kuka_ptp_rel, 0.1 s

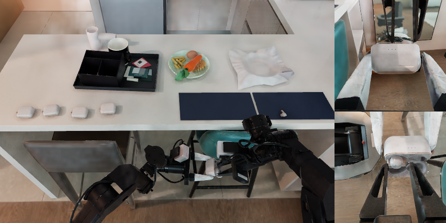R joints 12 115 -91 56 35 -70, 323 -165 54, 3 59 -81, 100 -7 -1, 28. L joints -40 152 -77 -83 -53 -11, 338 -132 34, -7 -100 7, -100 7 1, 60. Camera 1 2 749, 62 1 -79, 4 -100 1

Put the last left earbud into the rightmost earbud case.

R: PTP_REL {A1 -2.10, A2 -0.54, A3 0.55, A4 -0.79, A5 0.40, A6 0.52}
R: GRIP(34.2)
L: GRIP(19.1)
